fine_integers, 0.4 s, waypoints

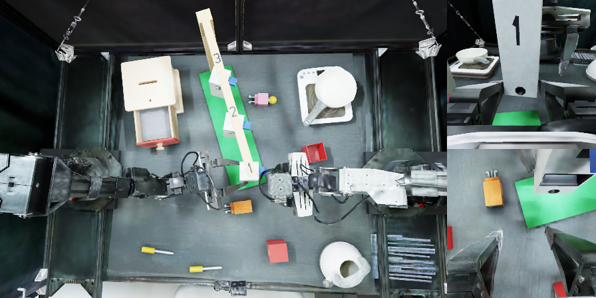R -11 -98 118, -6 58 -81, 100 6 -3, 54. L 21 -9 137, 19 -97 -12, -98 -19 0, 43. Camera 3 2 851, 11 5 -99, 1 -100 -5
-1105,-9809,11793,-18019,-18987,-5465,5360,2061,-863,13654,14459,-11931,12792,4296

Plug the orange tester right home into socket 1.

-6081,-6788,10764,-17483,-19574,-5428,5446,2059,-873,13653,14460,-11928,12790,3175
